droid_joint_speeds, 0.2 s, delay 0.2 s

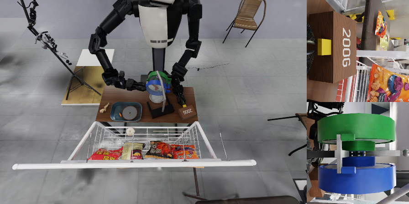R joints -39 -54 77 -77 -59 -36 49, 427 -105 174, 19 98 -5, 98 -19 1, 11. L joints -3 16 -35 -92 31 1 50, 523 186 47, 90 27 -35, 29 -96 1, 9. Camera 955 -73 953, -46 1 -89, 3 100 0

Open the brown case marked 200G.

[0.00, 0.00, 0.00, 0.00, 0.00, 0.00, 0.00, 1.00, -0.09, 0.16, 0.14, -0.64, 0.39, 0.75, 0.29, 0.90]
